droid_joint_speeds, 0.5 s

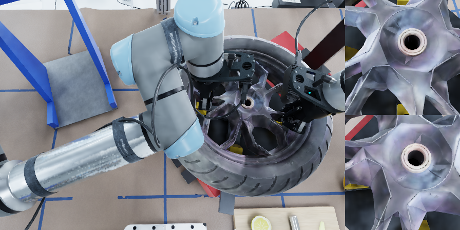R joints 47 -84 125 -83 123 -10, 403 -325 223, 7 18 -98, 94 -33 1, 14. L joints -33 -158 -77 -88 -119 31, 456 -133 225, -5 -20 -98, -98 21 1, 14. Camera 211 -19 794, 33 -2 -94, -3 -100 1

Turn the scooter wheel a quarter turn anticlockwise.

[0.12, 0.10, -0.14, -0.06, 0.17, -0.50, 1.00, 0.07, 0.05, -0.13, 0.03, 0.14, -0.43, 1.00]
